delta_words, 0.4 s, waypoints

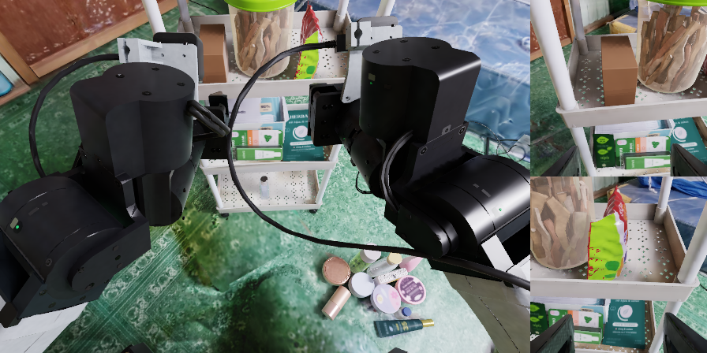R 96 267 307, -10 32 94, 99 -1 11, 56. L -93 264 284, 3 29 96, 100 -1 -3, 56. Camera 900, -1 85 52, 100 1 0

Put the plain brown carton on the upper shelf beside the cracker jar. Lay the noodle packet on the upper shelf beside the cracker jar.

R right 2 down 1 near 10 tipaway 0 open 1 L right 1 down 3 away 2 tipnear 1 tipleft 1 open 1
